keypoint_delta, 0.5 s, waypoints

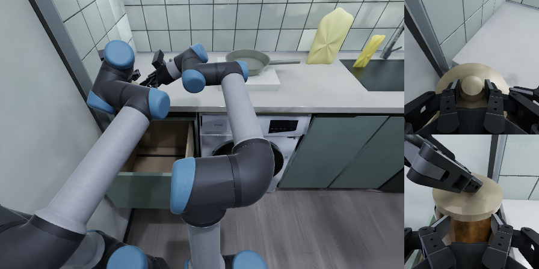R -262 477 710, -87 50 -2, -2 1 100, 60. L -328 441 700, -36 70 62, 87 1 50, 37. Camera 1496, -2 73 68, 100 2 0

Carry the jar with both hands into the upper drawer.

R489504474511505487497504477 L500503464457501475522502508
